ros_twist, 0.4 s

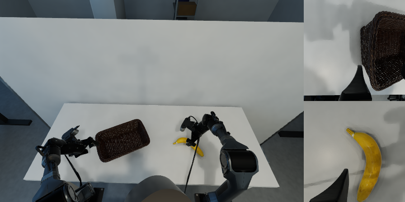R 323 -241 91, 9 18 -98, 87 -49 -2, 100. L 213 318 139, 36 -35 -87, 39 -79 48, 68. Camera -103 -15 902, 65 2 -76, 4 -100 1

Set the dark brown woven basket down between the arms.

right_twist: {linear: {x: 0.000, y: 0.000, z: 0.000}, angular: {x: 0.00, y: 0.00, z: 0.00}}
right_gripper: {position: 0.100}
left_twist: {linear: {x: 0.028, y: -0.031, z: -0.072}, angular: {x: 0.00, y: 0.00, z: 0.00}}
left_gripper: {position: 0.068}
